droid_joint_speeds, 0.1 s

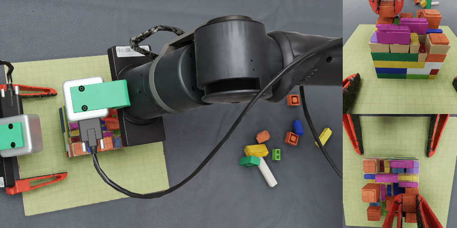R joints 24 165 -75 -16 -78 -7, 385 -2 74, -3 21 -98, 99 13 0, 14. L joints 4 139 -81 -53 17 100, 356 57 9, 10 -93 -34, -99 -11 0, 98. Camera 303 190 704, 10 -39 -91, -5 -92 39

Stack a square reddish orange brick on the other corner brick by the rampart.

[0.00, 0.00, 0.00, 0.00, 0.00, 0.00, 1.00, 0.01, 0.01, -0.01, -0.02, 0.00, 0.02, 0.00]
